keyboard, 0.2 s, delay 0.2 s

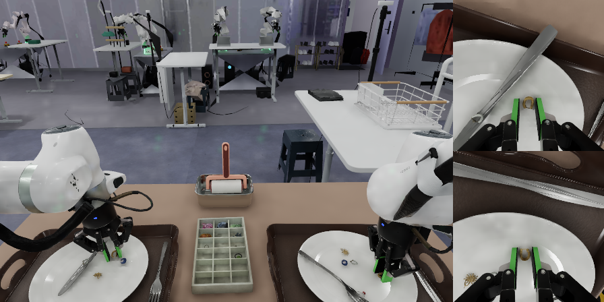R 356 549 481, -1 100 0, 17 0 -98, 23. L -291 548 546, 7 100 5, 94 -8 34, 25. Camera 572, 0 44 90, 100 1 0

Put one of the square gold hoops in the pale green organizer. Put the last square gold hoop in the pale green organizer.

R> x23 L> r3 s1 x25
